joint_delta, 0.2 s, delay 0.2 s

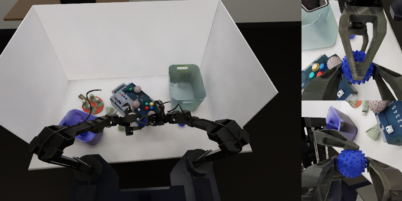R joints 29 -9 56 96 41 -60, 227 0 212, 15 85 -50, 24 -52 -82, 54. L joints -30 -7 55 -97 41 147, 227 6 209, 15 -85 -51, -96 -1 -27, 49. Camera -186 -22 1054, 55 -3 -83, -6 -100 0

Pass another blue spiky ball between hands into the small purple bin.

R499495501497496509517 L492501497495498506488
